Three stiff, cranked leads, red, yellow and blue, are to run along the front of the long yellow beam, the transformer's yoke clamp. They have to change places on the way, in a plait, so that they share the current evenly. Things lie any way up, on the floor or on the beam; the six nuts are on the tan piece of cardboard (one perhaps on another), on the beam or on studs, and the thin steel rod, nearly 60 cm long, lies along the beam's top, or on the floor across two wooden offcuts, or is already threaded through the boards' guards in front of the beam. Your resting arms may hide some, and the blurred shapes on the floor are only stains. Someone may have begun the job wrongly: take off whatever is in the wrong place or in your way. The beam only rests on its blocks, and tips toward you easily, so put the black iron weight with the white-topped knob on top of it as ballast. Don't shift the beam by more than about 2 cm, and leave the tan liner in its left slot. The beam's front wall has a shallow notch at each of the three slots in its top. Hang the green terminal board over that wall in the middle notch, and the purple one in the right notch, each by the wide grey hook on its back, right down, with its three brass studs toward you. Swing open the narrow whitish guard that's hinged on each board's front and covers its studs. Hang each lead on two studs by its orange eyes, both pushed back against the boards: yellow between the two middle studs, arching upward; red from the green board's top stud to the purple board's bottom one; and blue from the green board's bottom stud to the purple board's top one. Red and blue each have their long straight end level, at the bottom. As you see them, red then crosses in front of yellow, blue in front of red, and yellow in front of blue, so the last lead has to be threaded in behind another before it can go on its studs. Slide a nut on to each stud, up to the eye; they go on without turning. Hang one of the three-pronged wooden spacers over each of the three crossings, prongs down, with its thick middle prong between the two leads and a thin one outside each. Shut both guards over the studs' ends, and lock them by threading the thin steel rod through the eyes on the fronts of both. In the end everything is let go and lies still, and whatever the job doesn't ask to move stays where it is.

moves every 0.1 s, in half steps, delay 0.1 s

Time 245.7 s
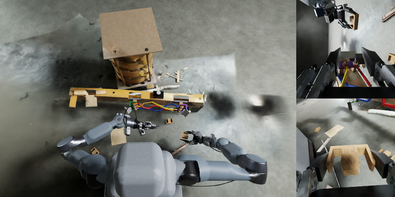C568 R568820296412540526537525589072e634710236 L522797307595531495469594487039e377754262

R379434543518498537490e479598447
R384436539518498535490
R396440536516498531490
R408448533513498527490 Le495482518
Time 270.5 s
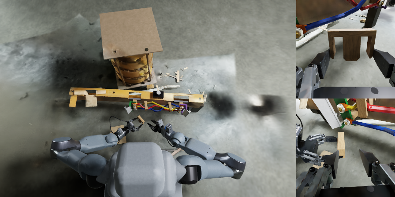C568 R503815322435555553574529560041e626740239 L487832327571538559566492425072e370743262

L519496511
L508498502
hold
hold
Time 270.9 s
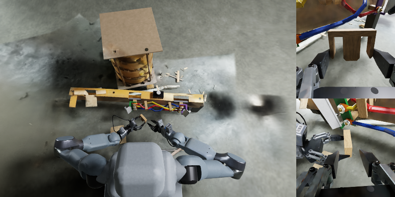C568 R503815322435555553574529560041e626741239 L492830330573533560566492425072e373747264

R485512509
R475522517
R477524521500498500500
R487522519
R493512514
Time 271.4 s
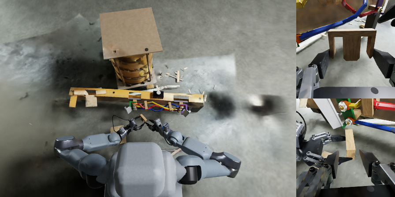C568 R498818324434555552573529561041e623747240 L492830331573533560566492425072e373747264

R493510510
R491510512
R491510512
R493510512
